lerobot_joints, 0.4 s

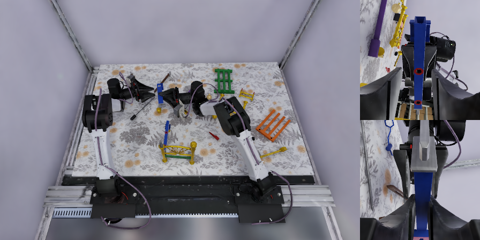R joints 29 149 97 54 -68 -78, 463 123 100, -13 99 2, 17 0 99, 13. L joints 4 139 79 48 71 -89, 499 173 91, 39 -92 -7, 18 1 98, 36. Camera -180 10 949, 51 2 -86, 0 -100 -2
{"right_j1.pos": 29.2, "right_j2.pos": 149.1, "right_j3.pos": 96.7, "right_j4.pos": 53.9, "right_j5.pos": -67.9, "right_j6.pos": -78.5, "right_grip.pos": 15, "left_j1.pos": 3.9, "left_j2.pos": 138.5, "left_j3.pos": 78.9, "left_j4.pos": 47.7, "left_j5.pos": 70.7, "left_j6.pos": -88.8, "left_grip.pos": 42}

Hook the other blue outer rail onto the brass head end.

{"right_j1.pos": 29.2, "right_j2.pos": 149.1, "right_j3.pos": 96.7, "right_j4.pos": 53.9, "right_j5.pos": -67.9, "right_j6.pos": -78.5, "right_grip.pos": 0, "left_j1.pos": 1.0, "left_j2.pos": 138.9, "left_j3.pos": 80.2, "left_j4.pos": 47.8, "left_j5.pos": 68.2, "left_j6.pos": -89.7, "left_grip.pos": 43}
